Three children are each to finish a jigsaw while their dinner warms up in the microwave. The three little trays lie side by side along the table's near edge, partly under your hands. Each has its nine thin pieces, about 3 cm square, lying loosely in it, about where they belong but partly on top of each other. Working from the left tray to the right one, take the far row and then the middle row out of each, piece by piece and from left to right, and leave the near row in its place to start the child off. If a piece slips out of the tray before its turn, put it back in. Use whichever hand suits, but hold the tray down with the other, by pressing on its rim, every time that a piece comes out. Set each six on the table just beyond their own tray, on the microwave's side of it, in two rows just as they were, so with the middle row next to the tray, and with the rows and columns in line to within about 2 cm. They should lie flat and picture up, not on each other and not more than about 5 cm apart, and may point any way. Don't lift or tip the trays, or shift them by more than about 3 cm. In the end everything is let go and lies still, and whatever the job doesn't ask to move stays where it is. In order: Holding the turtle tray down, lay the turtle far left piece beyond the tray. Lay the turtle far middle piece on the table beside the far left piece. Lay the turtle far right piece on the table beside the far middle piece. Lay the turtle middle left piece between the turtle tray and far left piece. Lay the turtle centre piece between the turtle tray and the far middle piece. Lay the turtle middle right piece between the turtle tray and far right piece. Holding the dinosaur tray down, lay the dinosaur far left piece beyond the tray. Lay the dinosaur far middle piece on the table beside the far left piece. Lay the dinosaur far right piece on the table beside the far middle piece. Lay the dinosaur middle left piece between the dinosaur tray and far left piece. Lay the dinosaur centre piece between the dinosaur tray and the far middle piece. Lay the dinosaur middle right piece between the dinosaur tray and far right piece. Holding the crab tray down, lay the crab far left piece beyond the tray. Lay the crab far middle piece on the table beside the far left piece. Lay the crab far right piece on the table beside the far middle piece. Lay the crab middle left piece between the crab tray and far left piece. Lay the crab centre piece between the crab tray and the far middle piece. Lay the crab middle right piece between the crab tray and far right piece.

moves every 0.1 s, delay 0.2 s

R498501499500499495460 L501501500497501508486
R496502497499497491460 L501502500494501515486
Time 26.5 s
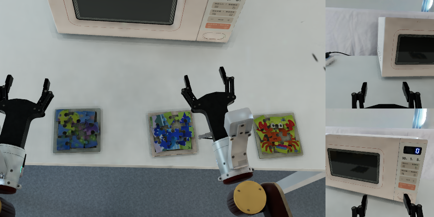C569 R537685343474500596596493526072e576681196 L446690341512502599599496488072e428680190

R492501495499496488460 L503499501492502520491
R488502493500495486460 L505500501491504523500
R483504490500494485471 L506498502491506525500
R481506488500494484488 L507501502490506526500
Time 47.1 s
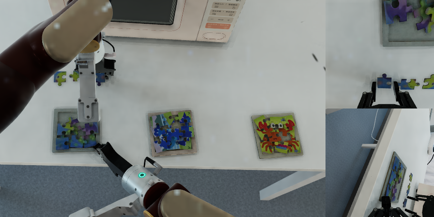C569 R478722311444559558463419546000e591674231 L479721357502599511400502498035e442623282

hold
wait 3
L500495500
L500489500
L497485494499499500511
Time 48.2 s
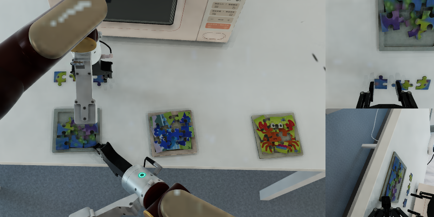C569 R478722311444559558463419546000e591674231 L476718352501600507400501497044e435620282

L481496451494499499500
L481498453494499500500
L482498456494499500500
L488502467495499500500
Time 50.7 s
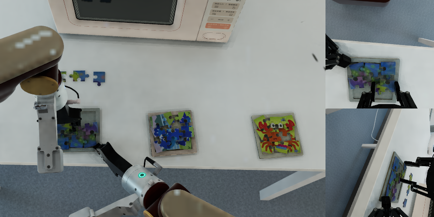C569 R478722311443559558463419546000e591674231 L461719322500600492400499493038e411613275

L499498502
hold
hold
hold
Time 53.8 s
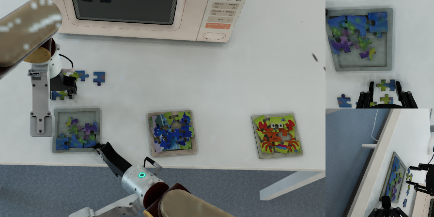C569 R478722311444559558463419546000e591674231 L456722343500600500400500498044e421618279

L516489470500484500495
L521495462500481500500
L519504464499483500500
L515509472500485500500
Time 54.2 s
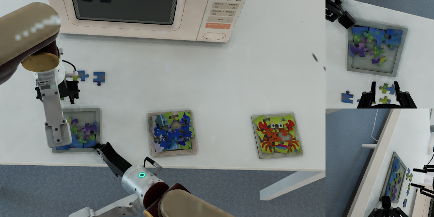C569 R478722311444559558463419546000e591674231 L460717335499600500403499476037e415614277

L507507484500492500500
L502503492e500497500
Le501495501
L498499501
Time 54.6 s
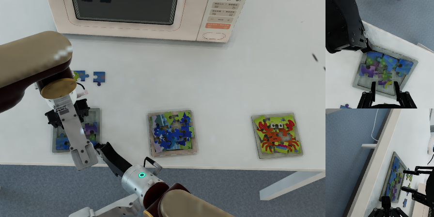C569 R478722311444559558463419546000e591674231 L465720325499600500408499460037e411614275

hold
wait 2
R501502500 L500503501
R501503499 L500508500
R501502499 L500509499
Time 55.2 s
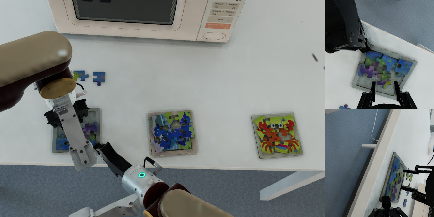C569 R478722311444559558463419546000e591674231 L465720325499600500408499460037e411613275

R501502500 L499509498
R501502500 L500505500
R501502499 L500503499e504495502
R501502499 L500502499499500500485e504494502
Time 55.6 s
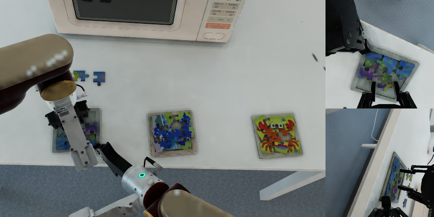C569 R478722311443559558463419546000e591674231 L465722325499600500408499460037e412614275

R501502500 L499502500500501500485
R501502500 L499501501500501500491
R501502499 L499500500500500500494
R501502499 L499497499500500500494
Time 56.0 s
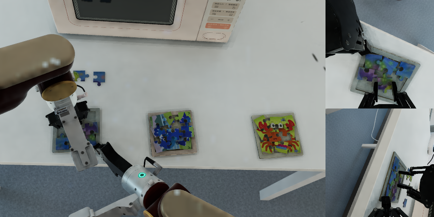C569 R478722311443559558463419546000e591674231 L465723325499600500408499460028e413613276

R501502500 L500494499500500500495
L500486505500504500505
R500501500 L500481510500509499500
L500487509501506500500e504488502
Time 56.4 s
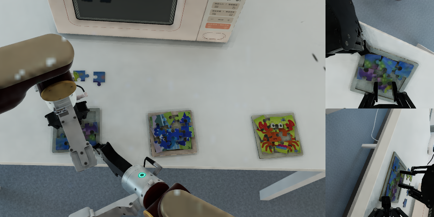C569 R478722311443559558463419546000e591674231 L465721325499600499408499462028e413612276

L500495505e504492502
hold
hold
hold
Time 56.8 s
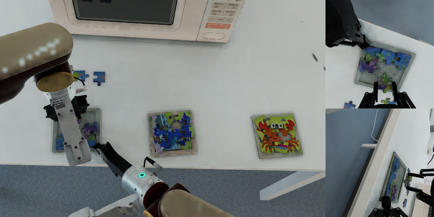C569 R478722311444559558463419546000e591674231 L465717327499600500405499468028e414609276

R501502500 L502501519500509499500
R501503499 L503502537500518499500
R501502499 L501508545500519500500
R501502500 L501513545500519501500
R501502500 L499513527500510501500
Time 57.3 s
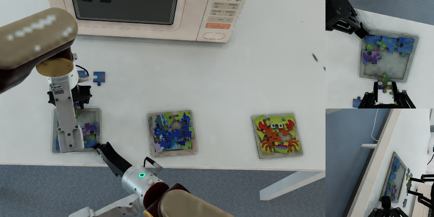C569 R478722311444559558463419546000e591674231 L466718337500600499401500486028e421611279

R501502499 L497510508
R501502500 L496507500500499500514
R500501500 L500504498500500500506
L499502499
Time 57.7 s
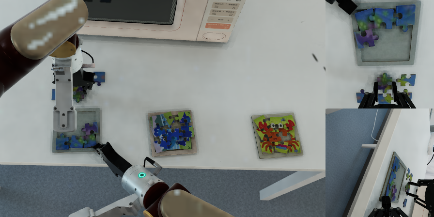C569 R478722311444559558463419546000e591674231 L467721346499600500400499498029e432617282

L498502499
L498501499
L498501499
hold
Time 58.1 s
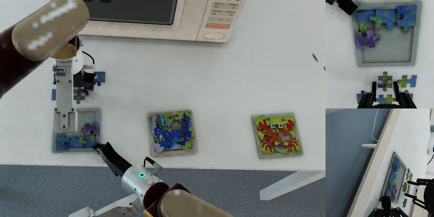C569 R478722311444559558463419546000e591674231 L467722346500600500400500498034e432617282

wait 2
L500495500
L500490500
L505485489499498499512
L510484478499495498512
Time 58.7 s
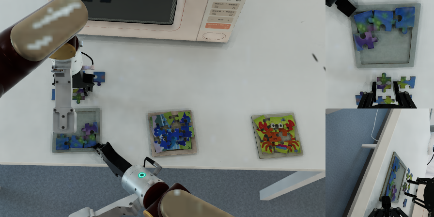C569 R478722311444559558463419546000e591674231 L466721345499600499400499498034e430616282

L517489462498494497508
L522494450497494496500
L520502455497496497500
L516506466498496497500
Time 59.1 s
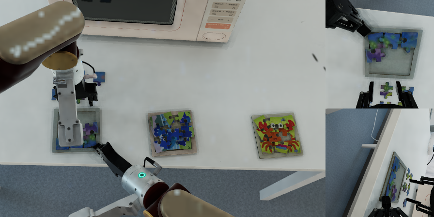C569 R478722311444559558463419546000e591674231 L470717334502600497401502489045e423611280

L509504483499498498500
L503501494
hold
hold
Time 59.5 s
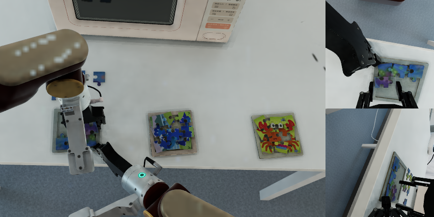C569 R478722311444559558463419546000e591674231 L474719322505600494401504485045e417610278

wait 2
R501502500 L501504500
R501503499 L501508500
R501502499 L501509500
R501502500 L500507500
R501502500 L500504501
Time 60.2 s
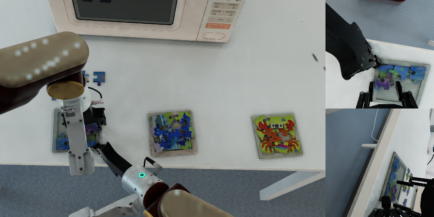C569 R478722311444559558463419546000e591674231 L475721322506600494401505485045e417611278

R501502499
R501502499 L500501500500499501486
R501502500 L500501500500499501486
R501502500 L501501500500500500491
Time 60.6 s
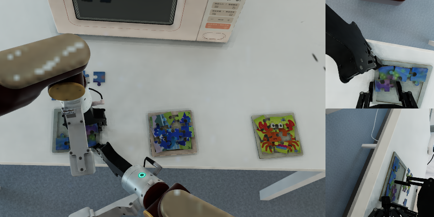C569 R478722311444559558463419546000e591674231 L475722322505600495401504485043e418612278

R501502499 L500500500500500500495
R501502499 L500497500500500500495
R501502500 L500494500500500500495
L500486504500502501505
R500501500 L500479510501503501500
